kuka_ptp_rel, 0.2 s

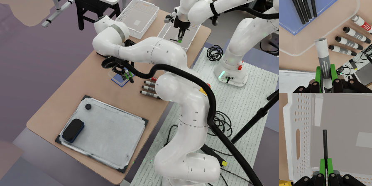R joints 0 -29 7 -161 12 131 -10, 340 -357 68, -1 9 -100, 16 -98 -9, 6. L joints -68 41 54 -79 -34 74 29, 466 78 119, -49 10 -87, -58 -78 23, 19. Camera 50 710 1151, 26 -46 -85, -87 -49 0

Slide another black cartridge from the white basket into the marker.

R: PTP_REL {A1 0.67, A2 -2.50, A3 -0.02, A4 3.36, A5 -0.64, A6 -5.19, A7 -0.85}
R: GRIP(0.0)
L: PTP_REL {A1 -5.67, A2 -9.95, A3 3.19, A4 -15.05, A5 -4.97, A6 12.11, A7 6.16}
L: GRIP(0.0)
